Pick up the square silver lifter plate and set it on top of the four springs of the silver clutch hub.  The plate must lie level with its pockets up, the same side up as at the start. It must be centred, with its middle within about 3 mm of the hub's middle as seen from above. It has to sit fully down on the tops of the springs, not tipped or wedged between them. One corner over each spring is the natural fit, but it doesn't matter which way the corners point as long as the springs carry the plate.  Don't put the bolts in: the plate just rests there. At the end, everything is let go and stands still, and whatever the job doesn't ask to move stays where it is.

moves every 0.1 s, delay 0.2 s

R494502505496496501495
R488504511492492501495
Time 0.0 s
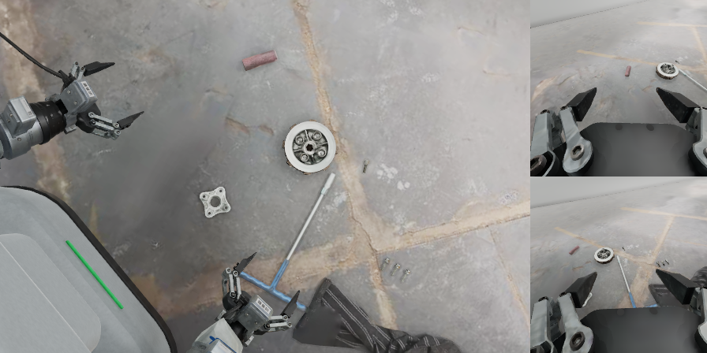C586 R506773228554559560573502432102e414695116 L440769311568558544553502415102e315696232

R482505521489487502492
R477508525486484503494
R476511527485483502492e545523503
R477513527485483502494e564523502
R478516525485482502492
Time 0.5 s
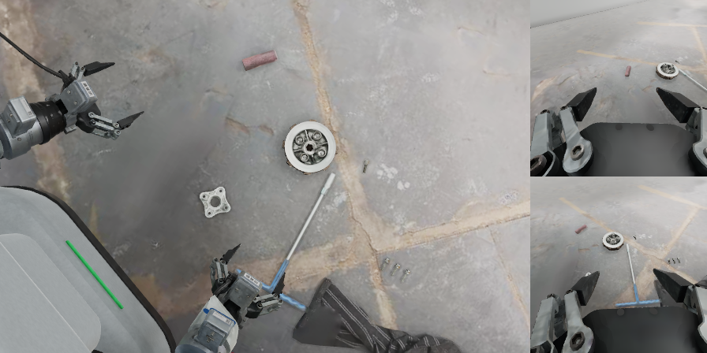C586 R499778233542571556583495445094e422699115 L440769311568558544553502415102e315696232

R479519523484481502494e698486525
R479528514479479501492e688476559
R482535507476477500494e661469588
R488539504474477500492e636463608
R493541503473476499494e614458622
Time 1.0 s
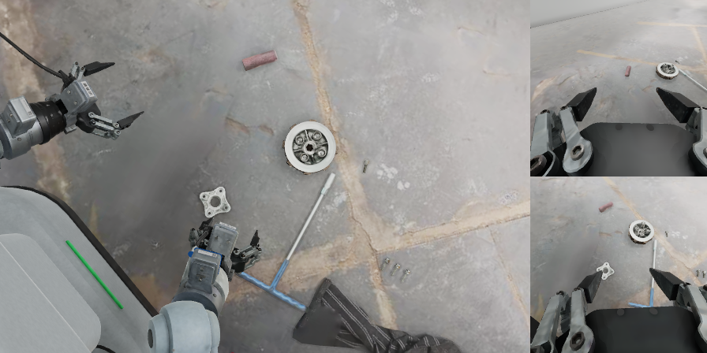C586 R484785249520585548596493473083e484701127 L440769311568558544553502415102e315696232

R498542504473475498492e592453633
R502541507474475497494e568449639
R509540509477476496492e541449636
R512536512481479497494
R507535508486486498500
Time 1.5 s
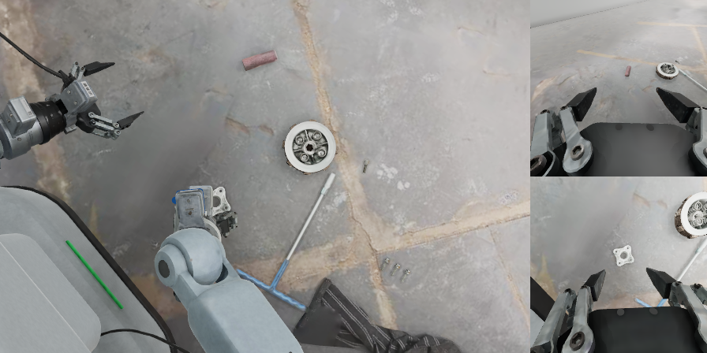C586 R472802254501598518599496511073e522689175 L440769311568558544553502415102e315696232

R505533508490490498500
R504528503495495499500e486496540
R505522503
R506512500
R501505500e497499506
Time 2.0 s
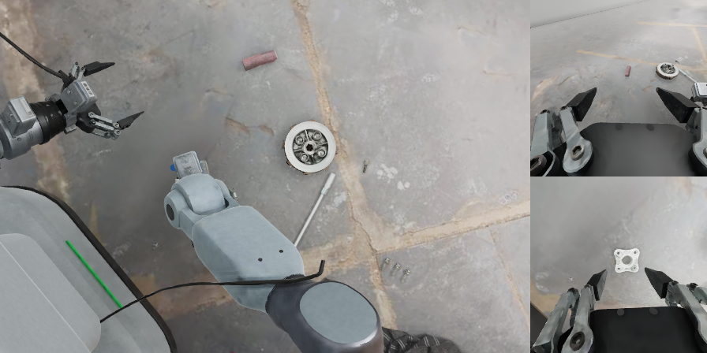C586 R472817257500600501595500532069e521679212 L440769311568558544553502415102e315696232

Re499497506
hold
hold
hold
hold
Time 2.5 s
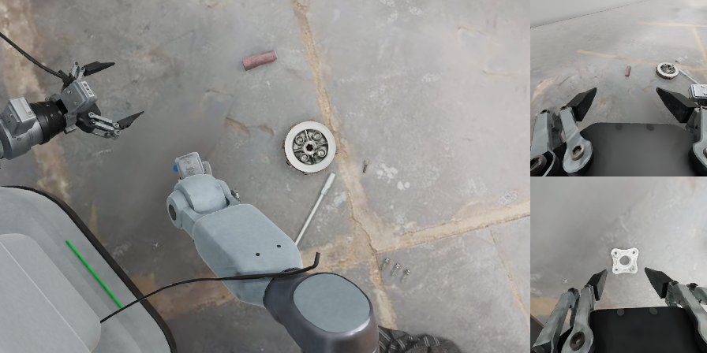C586 R472819257501600500595499532069e520679214 L440769311568558544553502415102e315696232

R500502501500501500500
R499503502
R499512502500502500500e492499515
R497519502e489503518
R502517501
R503513499
R500509499
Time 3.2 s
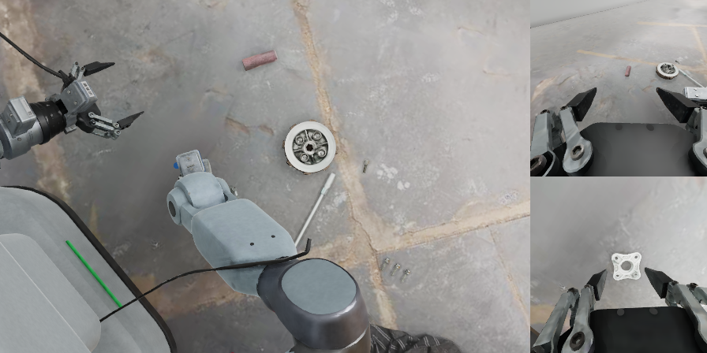C586 R471823259500600501595500530069e518679219 L440769311568558544553502415102e315696232

R499506499
R500503499e497498506
R499502498e498497506
hold
hold
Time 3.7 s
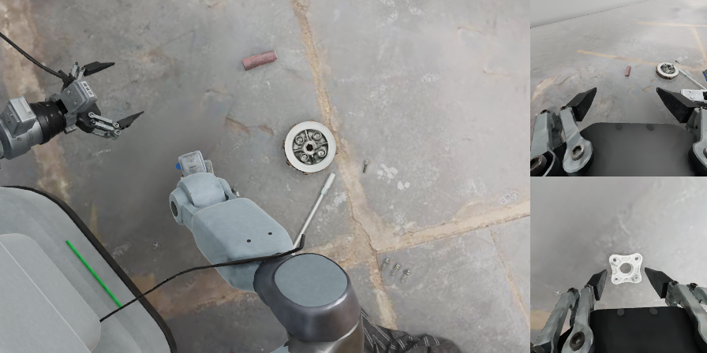C586 R472827258501600500596499529069e516681220 L440769311568558544553502415102e315696232

hold
hold
R500500500500500500460
R500500500500500500460
R500500500500500500460
R500500500500500500460
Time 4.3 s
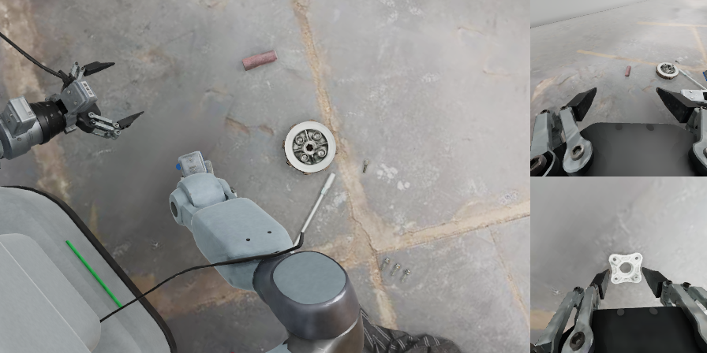C586 R472827258501600500596499530054e516681221 L440769311568558544553502415102e315696232

R500500500500500500460
R500500500500500500460
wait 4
R503487502
R506473503
R521464513
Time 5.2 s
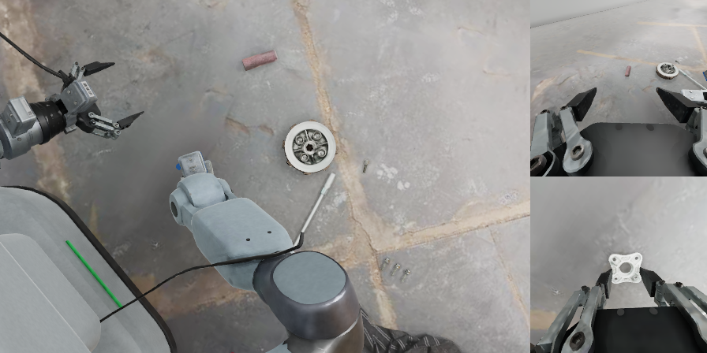C586 R472826258501600500596499530048e516679221 L440769311568558544553502415102e315696232

R533461520500501500490
R547469528
R551478530500502500490e505468508
R556488531e499476512
R561492533501502498490
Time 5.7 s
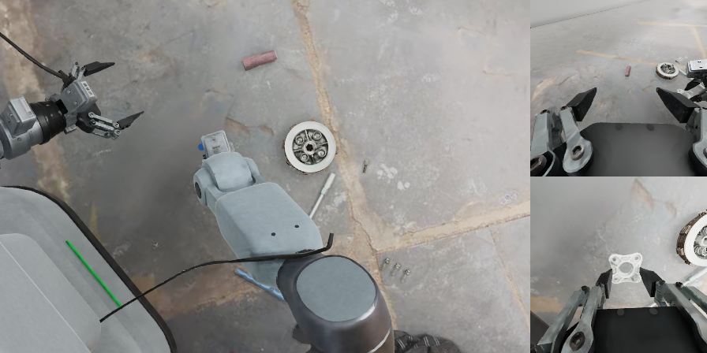C586 R486811266500600500596500529048e521666221 L440769311568558544553502415102e315696232

R561497532501503498490
R560500531500503498490
R554503529
R548507524
R532512514
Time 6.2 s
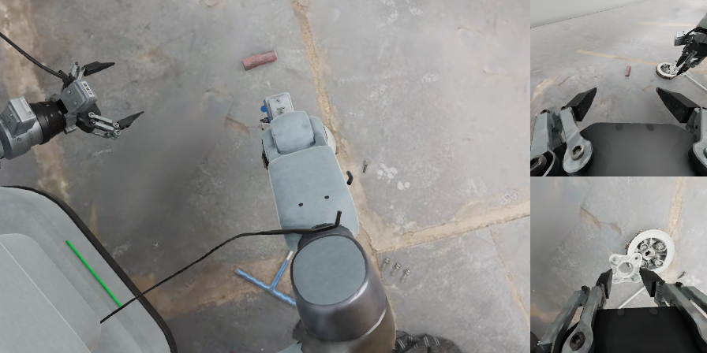C586 R509808281500600500597500526048e520660226 L440769311568558544553502415102e315696232

R521514508
R508510502
R503505500
hold
hold
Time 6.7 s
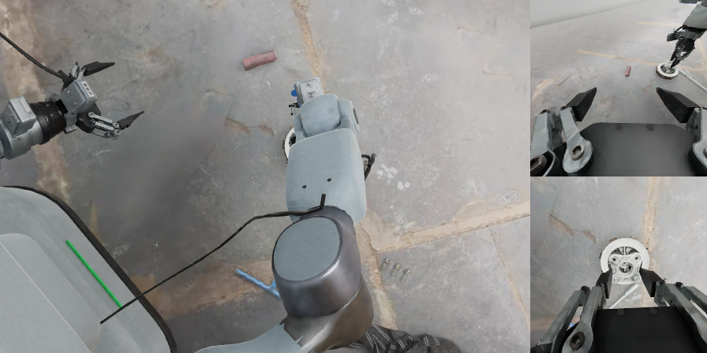C586 R523813288501600500597499525048e515667230 L440769311568558544553502415102e315696232

R498501498
R499501499
R499501499
hold
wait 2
R500503499
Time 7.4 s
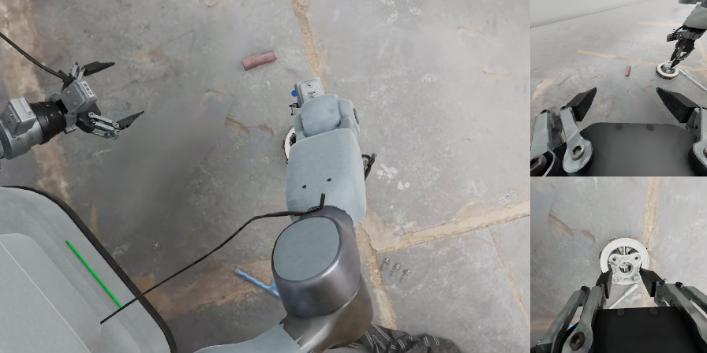C586 R523813288501600500597499525048e515667231 L440769311568558544553502415102e315696232

R500506499
R500509499
R501510500
R501507500
R501505500
R501503501
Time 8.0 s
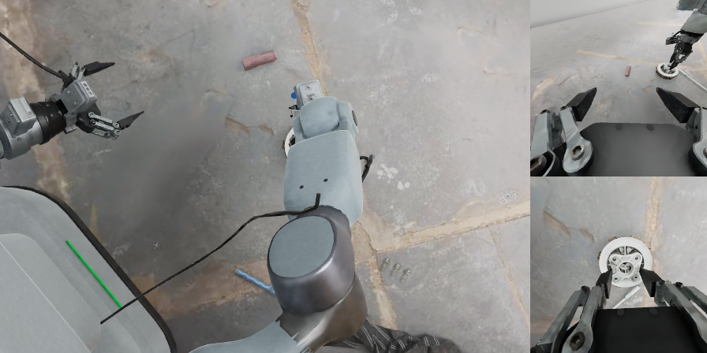C586 R523816287501600500597499525048e514670231 L440769311568558544553502415102e315696232

R500503500
R500502501
hold
hold
hold
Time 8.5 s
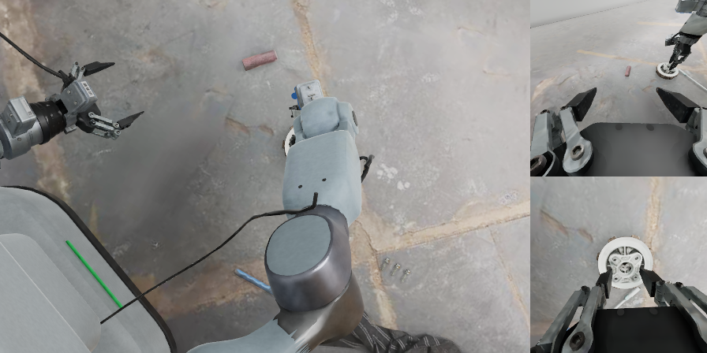C586 R524817287501600500597499525048e513671231 L440769311568558544553502415102e315696232

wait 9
R500501500500500500520
R500501500500500500520
R500501500500500500518
R501500500500500500507
hold
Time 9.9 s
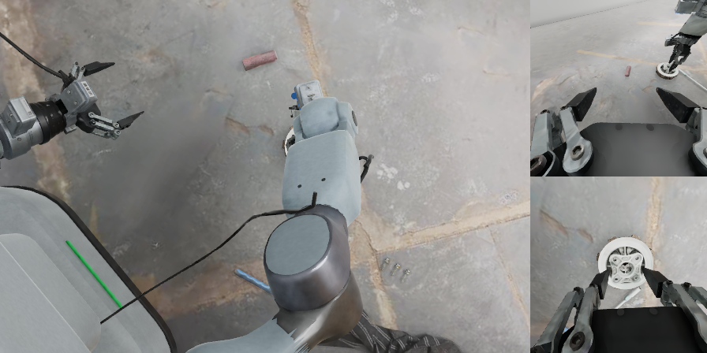C586 R523818288501600500597499525060e513671231 L440769311568558544553502415102e315696232

hold
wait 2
R500493500
R500486500
R501471500500500500519
R500461500500500501519
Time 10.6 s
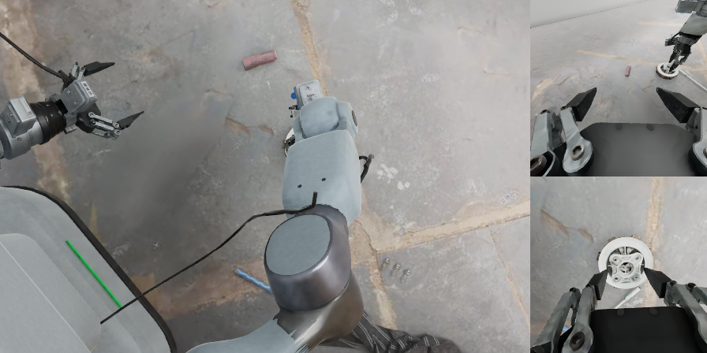C586 R523816287501600500597499525067e513669231 L440769311568558544553502415102e315696232

R499457501501500501530
R498458501501500500520
R497470499500500500513
R496480500
R498492499
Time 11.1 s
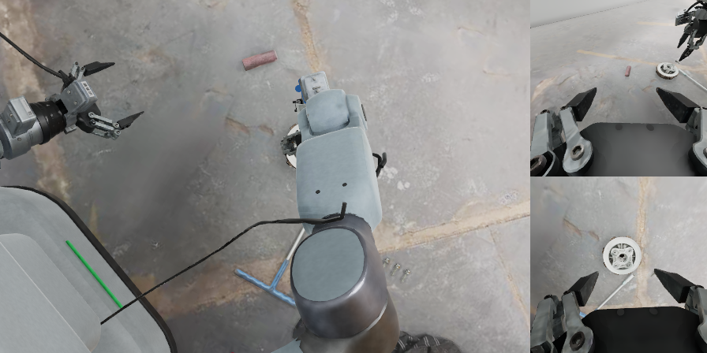C586 R524799288502600500597498525098e520655228 L440769311568558544553502415102e315696232

R499496500
hold
hold
hold
hold
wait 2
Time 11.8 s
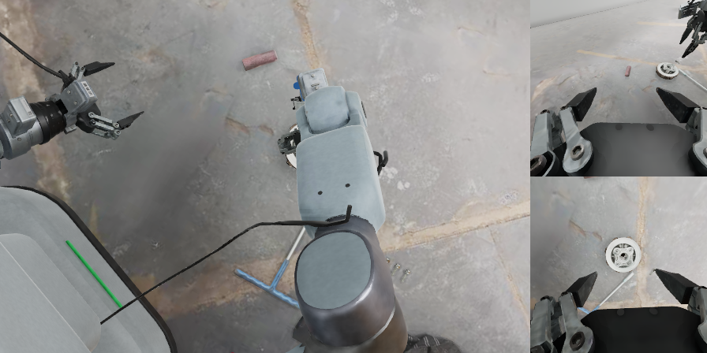C586 R523796288501600500597499525100e521652227 L440769311568558544553502415102e315696232

hold
hold
hold
hold
hold
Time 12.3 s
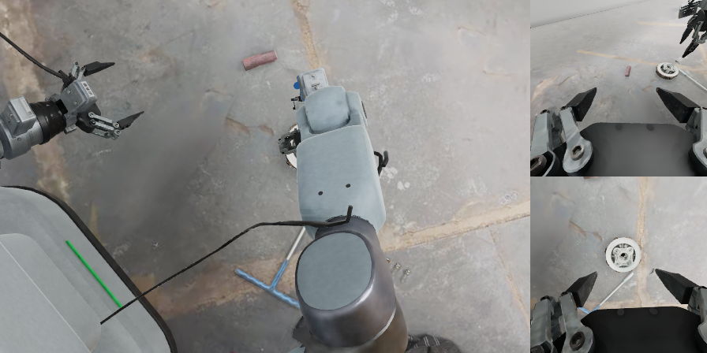C586 R523795288501600500597499525100e521651227 L440769311568558544553502415102e315696232

hold
hold
hold
hold
hold
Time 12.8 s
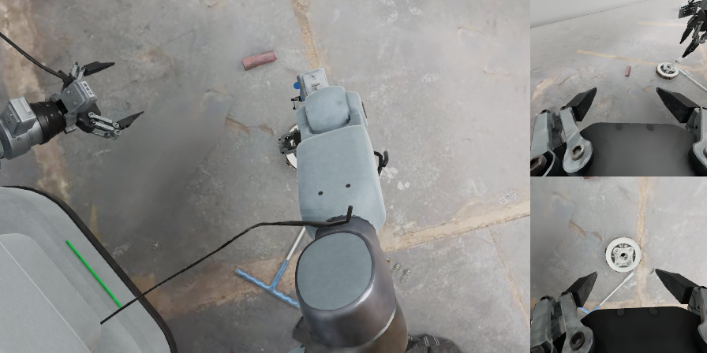C586 R523795288501600500597499525100e521651227 L440769311568558544553502415102e315696232

hold
hold
hold
hold
hold
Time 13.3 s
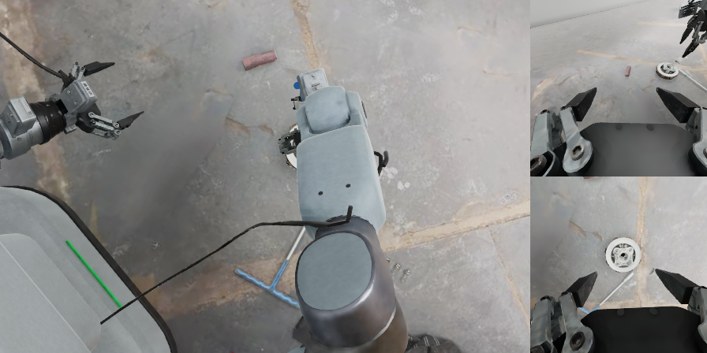C586 R523795288501600500597499525100e521651227 L440769311568558544553502415102e315696232

done
